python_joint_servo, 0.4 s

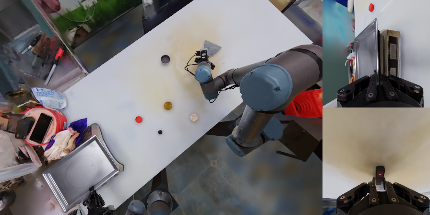R joints 81 -59 133 -194 -125 46, 509 -452 20, 31 -63 -71, 90 43 0, 26. L joints 119 -81 163 -219 -113 -70, 311 556 111, 78 -1 -63, -63 1 -78, 6. Camera 332 78 904, 12 -10 -99, -62 -78 0
right.servo_j([1.410, -1.030, 2.330, -3.384, -2.178, 0.810])
right.gripper.move(0.026)
left.servo_j([2.070, -1.415, 2.838, -3.814, -1.968, -1.219])
left.gripper.move(0.006)

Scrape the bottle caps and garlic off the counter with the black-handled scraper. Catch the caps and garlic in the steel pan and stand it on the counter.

right.servo_j([1.412, -1.081, 2.328, -3.329, -2.186, 0.808])
right.gripper.move(0.000)
left.servo_j([2.072, -1.544, 2.825, -3.670, -1.969, -1.218])
left.gripper.move(0.000)
